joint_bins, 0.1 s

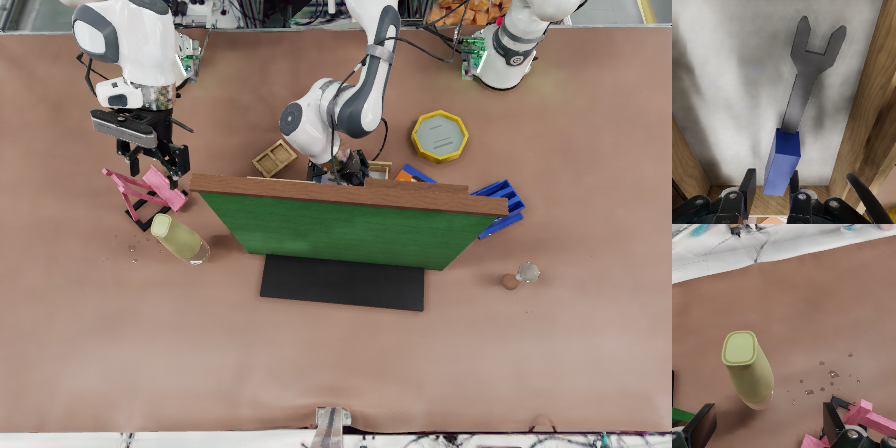R joints 9 -17 14 -147 -49 149 81, 495 -372 271, 55 -23 -81, -33 -94 5, 85. L joints -97 60 52 -91 -25 108 56, 397 108 36, 5 52 -85, -99 10 1, 28. Camera 870 30 1042, -34 -1 -94, 0 100 -2

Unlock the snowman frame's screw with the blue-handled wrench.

128 128 128 128 128 128 128 254 126 124 128 121 125 136 133 85
